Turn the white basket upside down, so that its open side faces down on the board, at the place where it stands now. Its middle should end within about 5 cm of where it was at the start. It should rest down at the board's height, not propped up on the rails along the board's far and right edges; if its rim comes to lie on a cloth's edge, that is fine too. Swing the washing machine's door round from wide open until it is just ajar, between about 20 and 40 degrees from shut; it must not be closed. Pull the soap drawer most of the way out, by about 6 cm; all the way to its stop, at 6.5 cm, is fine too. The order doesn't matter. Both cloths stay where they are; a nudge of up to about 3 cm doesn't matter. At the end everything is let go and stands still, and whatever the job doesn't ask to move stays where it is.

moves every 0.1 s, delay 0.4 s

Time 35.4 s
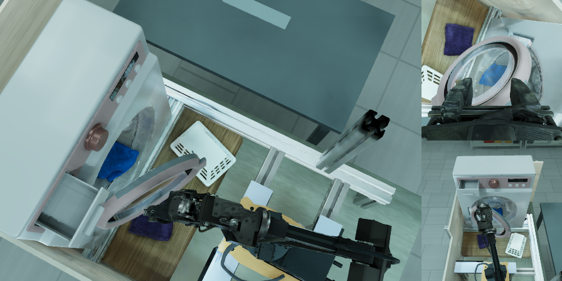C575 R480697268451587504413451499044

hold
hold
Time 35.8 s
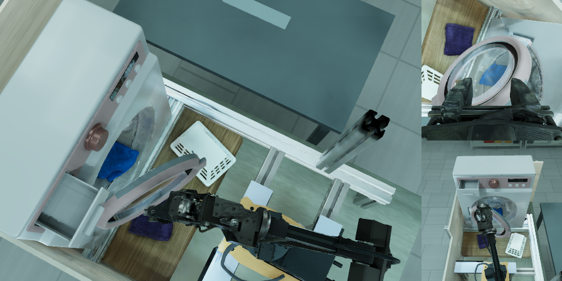C575 R480697268451587504413451499044

hold
hold
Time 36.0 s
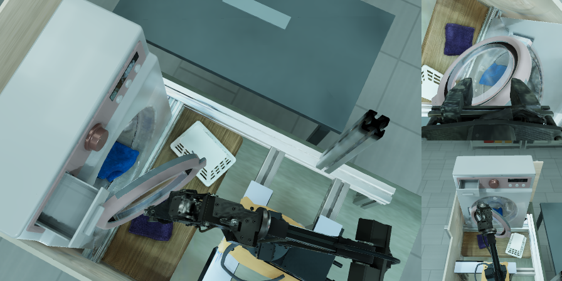C575 R480697268451587504413451499044

done
